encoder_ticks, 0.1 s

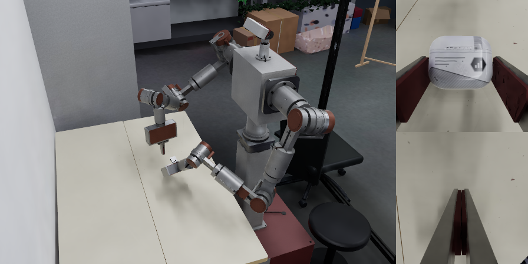R joints 151 -95 -122 -71 34 123 121, 466 -96 116, -1 5 -100, -98 -19 0, 0. L joints -105 -91 138 -104 -33 71 26, 450 -4 68, 13 -73 -67, -98 -18 1, 53. Camera 827 1413 1290, -28 -78 -56, -94 34 0
3771,966,658,1245,2440,3444,3421,0,850,1012,3621,868,1670,2859,2343,53

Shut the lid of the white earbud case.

3775,963,658,1251,2440,3443,3419,0,785,962,3689,960,1740,2971,2267,13
